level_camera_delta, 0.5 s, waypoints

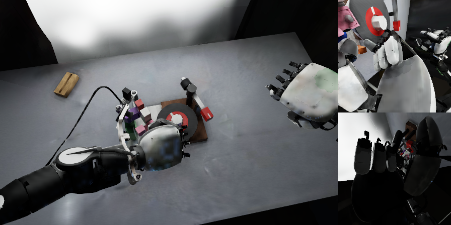R 271 452 234, -31 95 6, 66 27 -70, 34, tips 43 104 69, 46 44 74, 27 74 5, 40 74 -9, 51 73 -27. L -27 550 179, 6 100 4, 99 -7 15, 14, tips 36 -93 68, 35 -53 68, 12 -75 5, 24 -77 -10, 38 -77 -26. Camera 640, 0 90 43, 100 0 0

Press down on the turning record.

R500500500500500500506t500500500 L493529493496498505498t500501500i500498499l500500500
